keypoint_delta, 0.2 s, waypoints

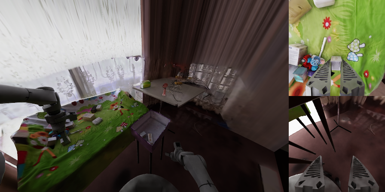R 252 855 390, 0 87 50, 100 1 0, 119. L -586 567 357, -11 99 -11, 72 0 -69, 39. Base. Camera 598, -1 50 87, 100 1 0

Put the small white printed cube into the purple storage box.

R500500500 L500500500497500503503500496 B500500500
